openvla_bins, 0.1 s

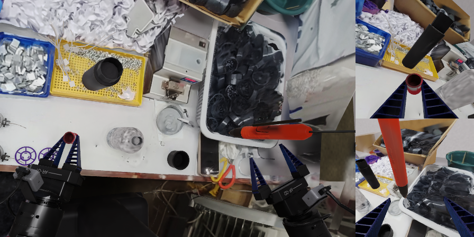R 230 90 699, -38 -91 16, 86 -28 43, 103. L -253 46 653, 20 -91 35, 98 17 -14, 26. Camera 803, 43 -6 -90

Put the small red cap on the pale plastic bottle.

123 130 128 129 128 126 255 135 129 119 119 163 123 0
